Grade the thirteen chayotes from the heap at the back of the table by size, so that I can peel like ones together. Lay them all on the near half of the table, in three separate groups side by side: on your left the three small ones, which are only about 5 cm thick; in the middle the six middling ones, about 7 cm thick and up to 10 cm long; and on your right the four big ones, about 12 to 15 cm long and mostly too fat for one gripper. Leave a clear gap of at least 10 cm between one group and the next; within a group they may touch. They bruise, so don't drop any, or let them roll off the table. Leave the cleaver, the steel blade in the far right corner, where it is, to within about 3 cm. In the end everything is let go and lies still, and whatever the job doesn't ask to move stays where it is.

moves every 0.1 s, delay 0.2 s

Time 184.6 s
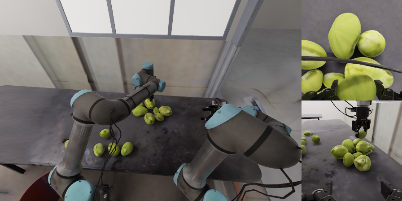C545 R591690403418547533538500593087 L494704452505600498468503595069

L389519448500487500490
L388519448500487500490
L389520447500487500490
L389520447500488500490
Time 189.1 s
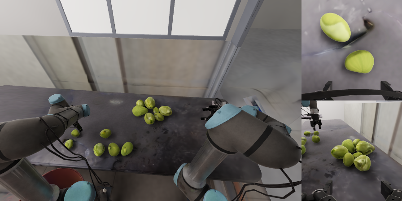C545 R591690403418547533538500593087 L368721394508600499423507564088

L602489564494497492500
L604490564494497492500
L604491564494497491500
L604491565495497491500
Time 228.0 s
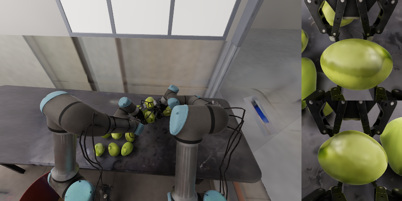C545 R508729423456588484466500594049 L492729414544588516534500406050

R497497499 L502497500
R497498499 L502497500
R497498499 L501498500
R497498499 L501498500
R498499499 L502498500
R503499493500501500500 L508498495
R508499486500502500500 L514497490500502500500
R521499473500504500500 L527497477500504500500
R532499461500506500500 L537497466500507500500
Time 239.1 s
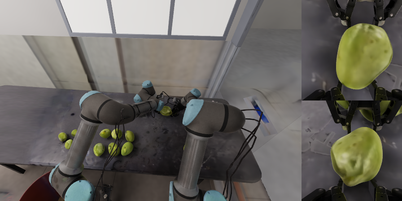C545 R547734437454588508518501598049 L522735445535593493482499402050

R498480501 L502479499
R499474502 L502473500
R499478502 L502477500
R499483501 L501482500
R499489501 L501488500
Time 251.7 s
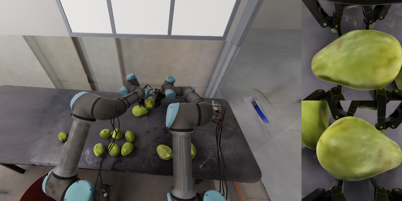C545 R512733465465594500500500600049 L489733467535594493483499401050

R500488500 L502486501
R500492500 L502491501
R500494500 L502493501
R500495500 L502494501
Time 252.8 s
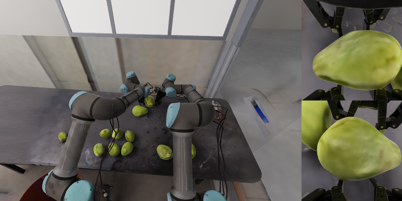C545 R514729464465594500501501600049 L490729467535594493483499401050

R563494457501505500500 L570494461500506499500
R565494446501506500500 L572494450500506499500
R565494438501506500500 L572494442501507499500
R556494427501507500500 L563494432501508499500
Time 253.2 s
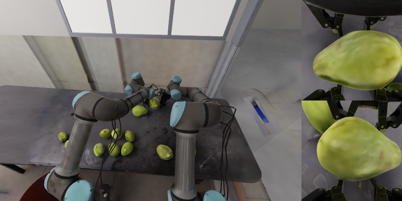C545 R528729456465594501505500600049 L504729459534594492479499402050

R548494419501508501500 L555494425501509499500
R536494412501509501500 L543494418500509499500
R526495407500509501500 L533494413500510499500
R516495404500509501500 L524494410500509499500
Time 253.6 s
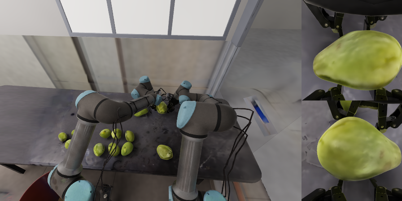C545 R542728438466594504511500599049 L518728444533594490473499404050

R510495403500509501500 L518494408500509499500
R507496402501508500500 L514494407500509499500
R505496402501508500500 L512494407500509499500
R504496403501508500500 L511495407501509499500
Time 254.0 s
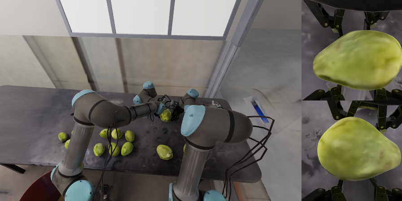C545 R547727415466594506518501598049 L524727422533594487466499406050

R504496404501508500500 L511495408501509499500
R504497412501507501500 L510495416501508499500
R503497419501507501500 L509495423500507499500
R502503438501505501500 L508501440500505499500
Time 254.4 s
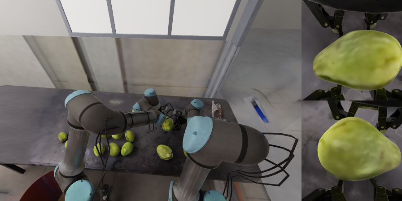C545 R548726392467594508525500597049 L526727401532594485459499409050

R501509454501504501500 L506507455500504499500
R500514472 L505512471
R499518484 L504516483
R499518492 L503516491
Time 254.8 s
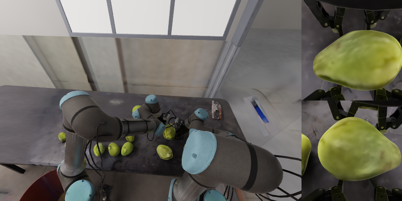C545 R549728377467594510529500596049 L527728387531594484456499410050

R499518496 L503517495
R499514498 L502513496
R499509499 L502509497
R500505500 L502504498
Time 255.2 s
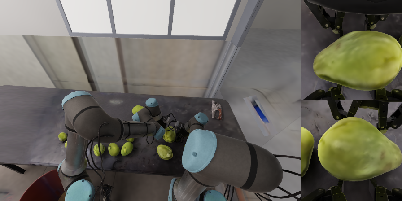C545 R549732376467594510530500596049 L528732385531594484455500411051

R500502500 L503502498
L503500498
L503500498
L502499498
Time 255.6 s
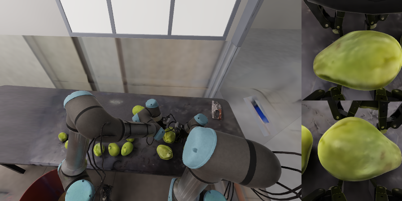C545 R549733375466594510530500596049 L528733385531594484455500411051

L502499498
R504496499500500500514 L498495501
R508493497500500500514 L493490503
R514477495500500500514 L485474508
R519461494500500500514 L477457514
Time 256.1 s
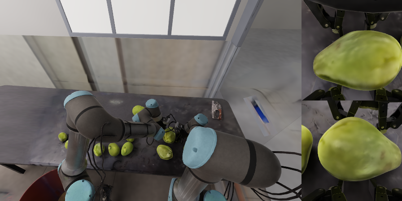C545 R549733375466594510530500596049 L528733385531594484455499411051

R519445498 L459452529500494499500
R517433503 L443453541499487497500
R497440522500495501500 L427458553499481496500
R478449541501491502500 L415463562499476495500
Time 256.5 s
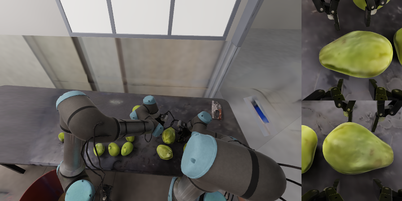C545 R553723375466593510530500596063 L521725389532593484457499410050

R458464560501487503500 L407466568499474495500
R442475573501484504500 L403469571499473495500
R433484582501483504500 L401469572500473494500
R428488586500483504500 L400470573500472494500
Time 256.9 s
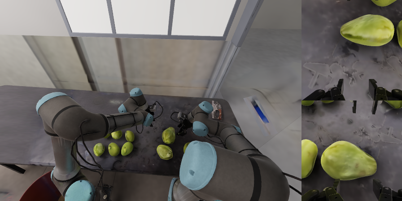C545 R548712386464593509522500598063 L500717404538592490475499403050

R425491588500483505500 L399470573501472494500
R424492589500483505500 L400470573501472494500
R423492589500483505500 L410481565501475495500
R423493589500483505500 L420492557501478496500
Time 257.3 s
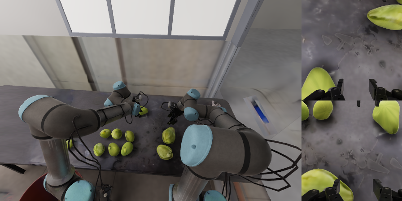C545 R531708406459591504508500600063 L476710421543590499498500400050

R424493588500483504500 L443505540500485497500
R426493586500483504500 L463515527501490498500
R435502575500486504500 L479515515500495499500
R445511564499488503500 L490511508
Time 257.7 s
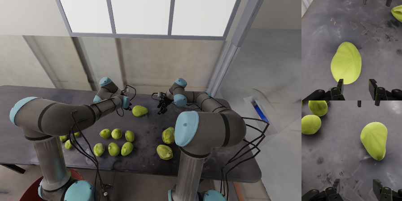C545 R512706428456590498494500600063 L458709433546589507515500401050

R462520544499491502500 L495507504
R476525527499494501500 L497503502
R487521514500497501500 L499500502
R494515506
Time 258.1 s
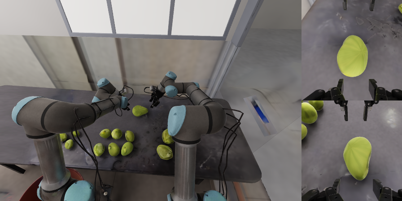C545 R499709442454589493485500599063 L456712435546589507517500401050

R498509503
R500504501
R500503500
R501502499
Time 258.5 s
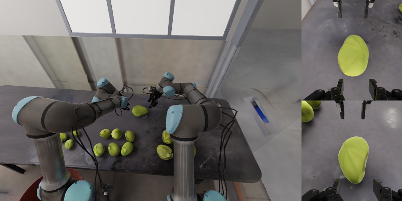C545 R498712444454588493484499599063 L456712435546589508517500401050

R501501499
hold
hold
hold
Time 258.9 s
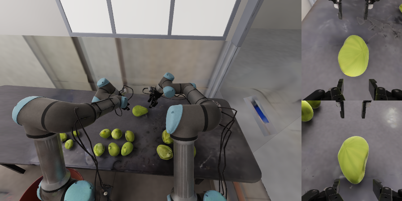C545 R498713444453588493483499599063 L456711435546589508517500401050

hold
R502509500 L498510499
R503518501499500499500 L497519498
R503529501 L496531498
R504537502 L495541497500500499500
R500537501 L498541498
R497535500 L501538499
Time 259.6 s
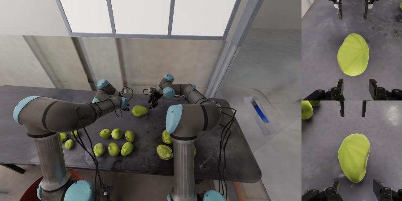C545 R498717444454588492483500599063 L455716435546588508517500401050

R493531499 L505534500
R489528499 L509530501
R487526498 L512528501
R485525498 L513527501
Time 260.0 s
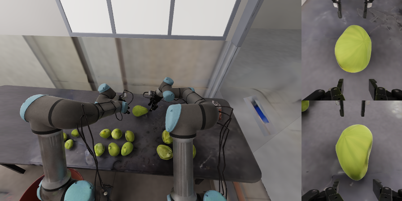C545 R498725444454589492483500599063 L456724435547588508517500401050

R485524498 L514526501
R484523498 L514526502
R483520498 L516522502
R482516497 L517519502
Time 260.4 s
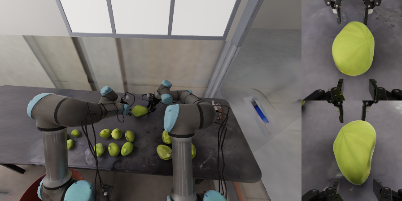C545 R495731443454589492483500599063 L459730435547588508517500401050

R486511498 L513514501
R489507498 L509509501
R493504499 L505506501
R496502499 L503504501
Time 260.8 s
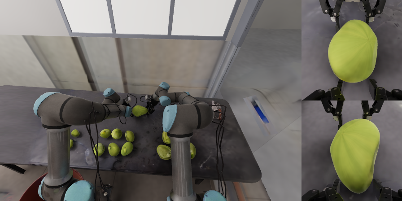C545 R491734443454589492483500599063 L462734436547588508517500401050

R497502500 L501503501
R498501500 L501502500
R498501500
hold
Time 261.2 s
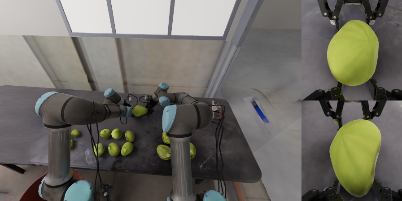C545 R491735443454589492483501599063 L463734436547588508517500401050

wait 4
R500499500 L500500500
R499499500 L501500500
R498499500 L502500501
R498500500 L502500501
R497500500 L503500501
R497500500 L504500501
R496500500 L504500501
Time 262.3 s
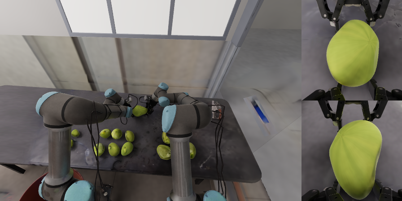C545 R490735442454589492483501599063 L464735436547588508517500401050

R496500499 L504499502
R496500499 L504499502
R496500499 L505499502
R497500499 L504499502
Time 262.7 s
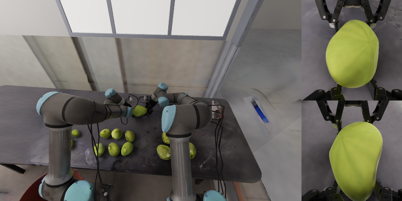C545 R489735442454589492483501599063 L464735436547588508517500401050

R496500499 L504499502
R496500499 L505499502
R500500500 L500500500
hold
R501500500 L499500500
R502500500 L498500499
R503500501 L497500499
R503500501 L497499499
